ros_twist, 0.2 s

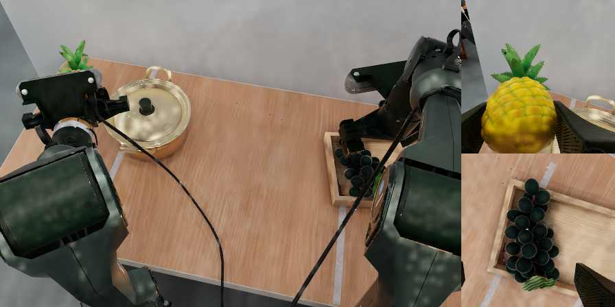R 343 -171 125, 12 10 -99, 45 -89 -3, 99. L 318 345 159, 87 38 -31, 42 -91 4, 56. Camera -130 -28 736, 54 13 -83, 22 -97 0

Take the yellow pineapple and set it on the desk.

right_twist: {linear: {x: 0.000, y: 0.000, z: 0.000}, angular: {x: 0.00, y: 0.00, z: 0.00}}
right_gripper: {position: 0.099}
left_twist: {linear: {x: -0.046, y: 0.182, z: -0.158}, angular: {x: 0.06, y: 0.17, z: -0.08}}
left_gripper: {position: 0.030}
